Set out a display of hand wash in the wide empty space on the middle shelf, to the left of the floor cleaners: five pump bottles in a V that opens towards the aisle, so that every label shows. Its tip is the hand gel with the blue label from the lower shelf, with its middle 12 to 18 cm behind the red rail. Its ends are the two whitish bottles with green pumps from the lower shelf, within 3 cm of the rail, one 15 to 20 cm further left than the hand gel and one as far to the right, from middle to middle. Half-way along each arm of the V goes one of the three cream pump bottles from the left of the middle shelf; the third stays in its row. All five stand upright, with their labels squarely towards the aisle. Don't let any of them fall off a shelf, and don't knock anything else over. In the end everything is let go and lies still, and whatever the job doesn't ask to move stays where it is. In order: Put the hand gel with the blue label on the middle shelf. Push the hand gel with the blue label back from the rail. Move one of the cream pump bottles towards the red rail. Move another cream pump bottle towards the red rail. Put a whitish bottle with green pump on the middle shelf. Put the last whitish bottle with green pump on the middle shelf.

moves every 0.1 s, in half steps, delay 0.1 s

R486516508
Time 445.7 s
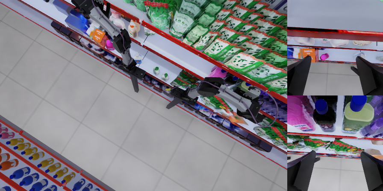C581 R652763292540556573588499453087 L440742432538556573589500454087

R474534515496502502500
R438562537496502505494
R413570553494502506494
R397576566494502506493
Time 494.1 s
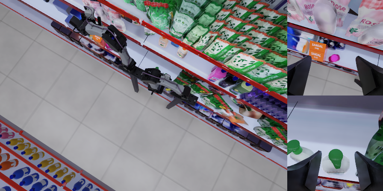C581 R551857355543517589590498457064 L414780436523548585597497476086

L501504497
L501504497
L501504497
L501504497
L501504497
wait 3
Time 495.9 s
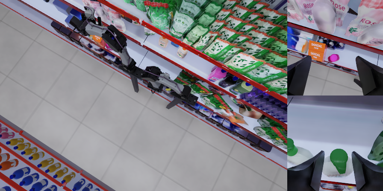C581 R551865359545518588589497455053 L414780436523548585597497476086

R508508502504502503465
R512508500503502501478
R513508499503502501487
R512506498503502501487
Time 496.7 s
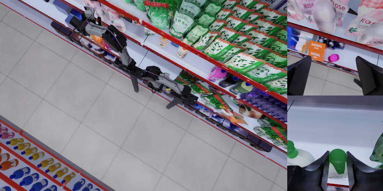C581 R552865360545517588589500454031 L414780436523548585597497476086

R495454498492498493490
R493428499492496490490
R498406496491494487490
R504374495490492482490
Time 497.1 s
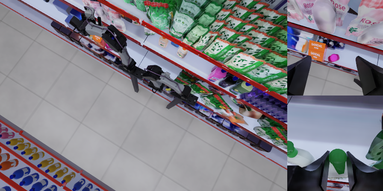C581 R553861359545522587589497455031 L414781436523548585597497476086

R504356495490490482490
R503346496495488482490
R503344496497486481490
R502352495501486481490
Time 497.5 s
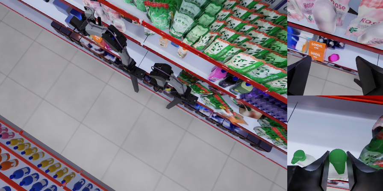C581 R552837358541525588591494460031 L414781436523548585597497476086

R503358494503484480490
R507364492505484479490
R507366492506482478490
R504366491510482481490
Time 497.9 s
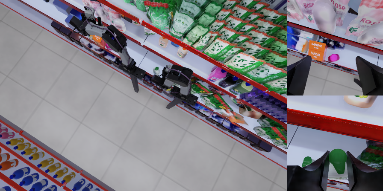C581 R553817358535523591594493466031 L414781436523548585597497476086

R507368492511484483490
R513368491514486483490
R518368490516488484490
R530370488516492484490
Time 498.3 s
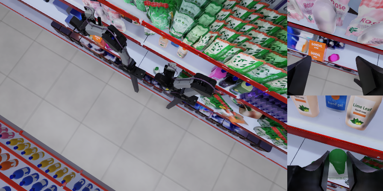C581 R552798357526518595597496474031 L414781436523548585597497476086

R535372490517496486490
R552380492518506488490
R566388495519512489490
R586404498518522492490
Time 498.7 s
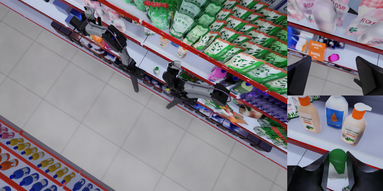C581 R557781356524509597597494476031 L414781436523548585597497476086

R598416500519530497490
R588436502517530502490
R571452500516526507490
R538466499512514509490
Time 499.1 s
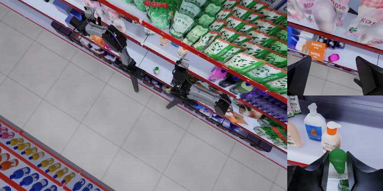C581 R573774357541502591591491460031 L414781436523548585597497476086

R515470498514504513490
R499472498512498514490
R497474499513498516490
R496472500513498516490
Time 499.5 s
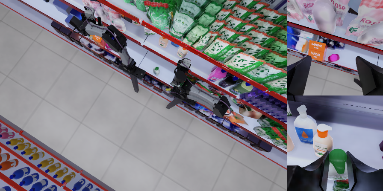C581 R575773357544502590590489457031 L414781436523548585597497476086

R496472500513498516490
R496476500512498514490
R497484499509498511490
R497490499504498507490
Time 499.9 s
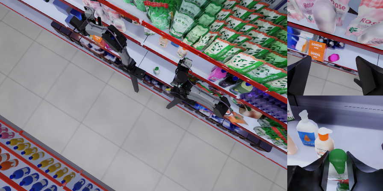C581 R575770357544500590590497456031 L414781436523548585597497476086

R498496501
hold
hold
hold
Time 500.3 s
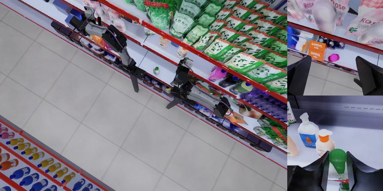C581 R575770357544500590590499456031 L414781436523548585597497476086

hold
hold
R498496501
R498494501
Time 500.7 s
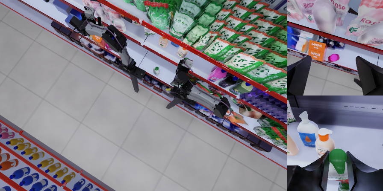C581 R575771357544500590590498456031 L414781436523548585597497476086

R498494501
R498496501
hold
hold
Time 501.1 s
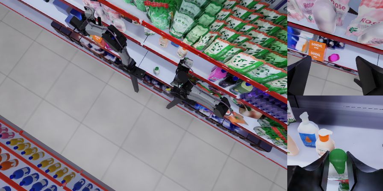C581 R575770357544500590590498456031 L414781436523548585597497476086

hold
R509498500502502499490
R522498499504508498490
R543500499505516497490
R559506499504522495490
R556518501503520494490
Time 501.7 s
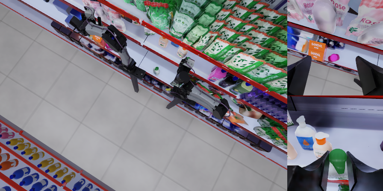C581 R580768357550498587587500450031 L414781436523548585597497476086

R544528505502514495490
R528534510500506496490
R520538512498502496490
R511542517497500499490
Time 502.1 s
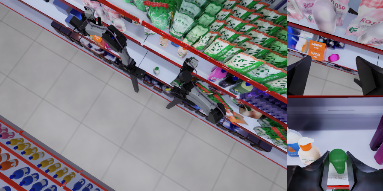C581 R587770357557497582582498443031 L414781436523548585597497476086

R507546517496498502490
R505548518496498505490
R504548516497496506490
R504550516495496507490
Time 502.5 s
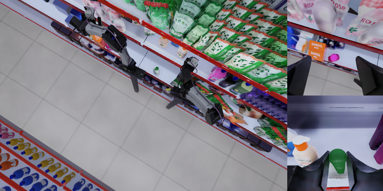C581 R589774360558499581581498442031 L414781436523548585597497476086

R506556515492496507490
R506558515490498508490
R507560512488498507490
R506556511486498508490
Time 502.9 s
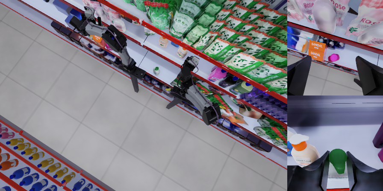C581 R590779363558504582582499442031 L414781436523548585597497476086

R507550508485498510490
R506540503485498510490
R505528504487500509490
R502512504493500508490
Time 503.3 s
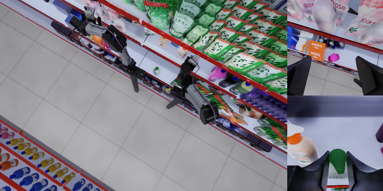C581 R591786363556513582583497444031 L414781436523548585597497476086

R500504504
hold
R504498500
R507496501
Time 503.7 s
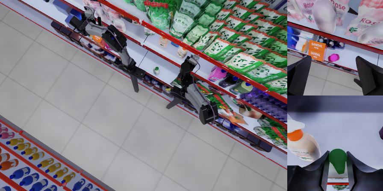C581 R590787364554517582584497445031 L414781436523548585597497476086

R507494501504506500490
R507494501504506500490
R504492500504504500490
R504490500507504501490
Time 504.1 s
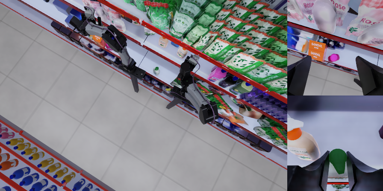C581 R590788364555517582583496445031 L414781436523548585597497476086

R504490500505504502490
R504492500504504500490
R504494500
R504494500
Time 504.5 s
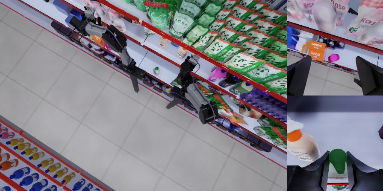C581 R591787364556516582583498444031 L414781436523548585597497476086

R502498499
hold
hold
hold
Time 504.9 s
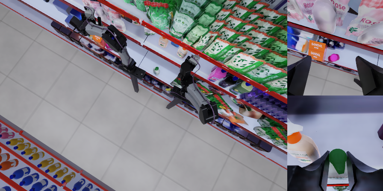C581 R591786364556515581582498443031 L414781436523548585597497476086

hold
R500502500500498500537
R500502500500498500537
R499504498497500499527
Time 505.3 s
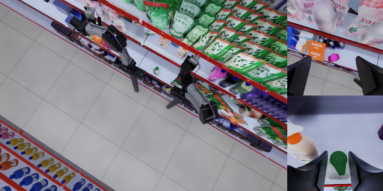C581 R591785364556514581582500443066 L414781436523548585597497476086

R499512498494498497500
R498512496494498497500
R498510496495498498500
R498512496495498498500
R497518490490496494500
R495522482487494493500
R492522473486490492500
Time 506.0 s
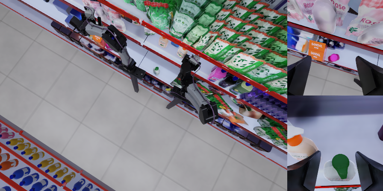C581 R591785364557514581582500443067 L414781436523548585597497476086

R488524466485488490500
R487528457485488490507
R491534450484488488507
R493544447484494493508
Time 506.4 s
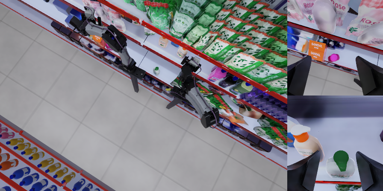C581 R588781360549510586587503450073 L414781436523548585597497476086

R492550445485500497500
R481576458480508504500
R476584470481516511500
R471586484481516511496
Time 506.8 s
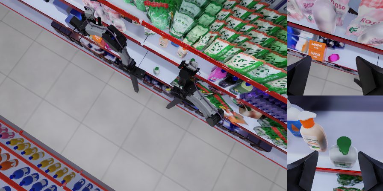C581 R582788354545517588589502454077 L414781436523548585597497476086

R464578493488514511500
R458570498496510514495
R455566502500508516500
R455562505503506514500
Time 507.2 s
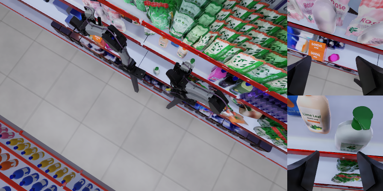C581 R574802353547528584588495453071 L414781436523548585597497476086

R451558506506504515500
R447558511509504516500
R445558512510504515500
R443564513512504514495
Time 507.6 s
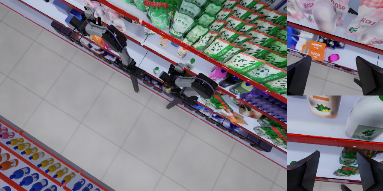C581 R567813354547532582588493453071 L414781436523548585597497476086

R443570513513502511495
R442578516515500506500
R442582516515498503500
R438592520520496498500
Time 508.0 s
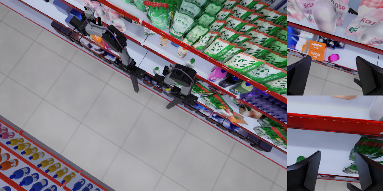C581 R556828356545533583589495454067 L414781436523548585597497476086

R436598524521496497500
R430602534523494492500
R426600541524494489500
R428584547521494488500
